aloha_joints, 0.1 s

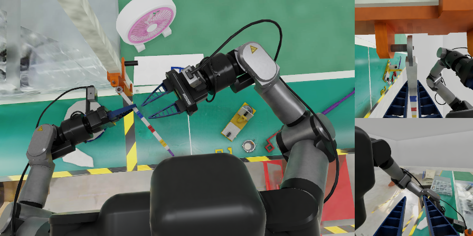R joints -47 -38 29 -92 40 -75 14, 279 60 420, -43 90 5, 90 43 0, 31. L joints -5 44 -19 -80 -34 -65 -63, 336 131 198, 34 -94 -1, 0 -1 100, 14. Camera 129 3 1147, 17 -1 -99, -8 -100 0
[-0.095, 0.773, -0.330, -1.403, -0.590, -1.128, -1.107, 0.14, -0.813, -0.669, 0.507, -1.601, 0.705, -1.305, 0.246, 0.31]

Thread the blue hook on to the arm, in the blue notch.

[-0.101, 0.765, -0.335, -1.387, -0.592, -1.138, -1.099, 0.00, -0.813, -0.669, 0.507, -1.601, 0.705, -1.305, 0.246, 0.32]
